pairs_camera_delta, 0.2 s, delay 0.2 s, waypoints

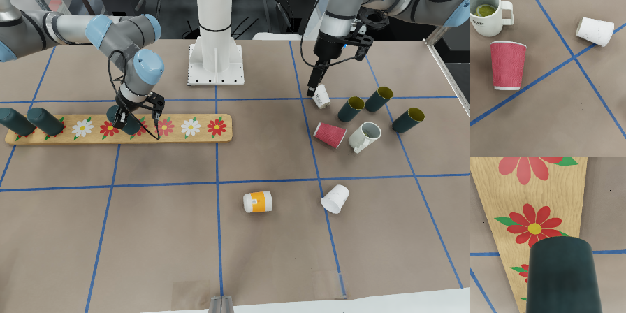R -416 -139 777, -65 32 69, 1 91 -41, 68. L 256 -219 706, -3 63 78, -49 67 -56, 88. Camera 810, 5 -41 -91

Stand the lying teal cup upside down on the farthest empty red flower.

R: position x=-102 y=-28 z=+12 rotation rx=-0.4 ry=-16.5 rz=+4.9 grip=-41 | L: position x=+0 y=+0 z=+0 rotation rx=-0.1 ry=-0.1 rz=-0.1
